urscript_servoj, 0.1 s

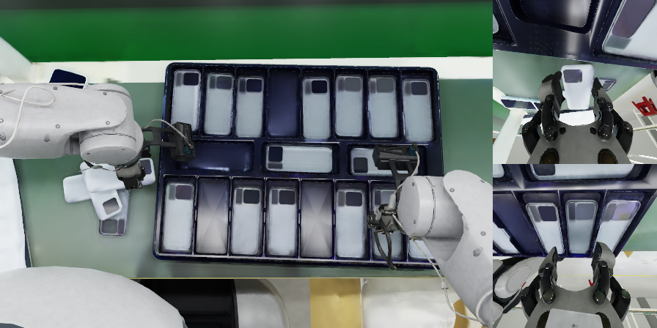R joints -7 13 -17 -121 -4 21 58, 202 -435 87, -1 1 -100, -2 -100 -1, 67. L joints 2 -78 25 -89 7 -1 -67, 305 42 50, -9 9 -99, -98 -17 8, 52. Camera 151 -196 900, 19 3 -98, 0 -100 -3
servoj([-0.1290, 0.2321, -0.3008, -2.1184, -0.0693, 0.3744, 1.0210]) # right
rq_move(113) # right
servoj([0.0349, -1.3608, 0.4291, -1.5547, 0.1249, -0.0170, -1.1743]) # left
rq_move(146) # left

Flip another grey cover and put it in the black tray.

servoj([-0.1006, 0.2557, -0.2795, -2.1840, -0.0449, 0.3260, 0.9982]) # right
rq_move(110) # right
servoj([-0.0168, -1.2963, 0.3836, -1.6319, 0.1092, -0.0273, -1.1599]) # left
rq_move(167) # left
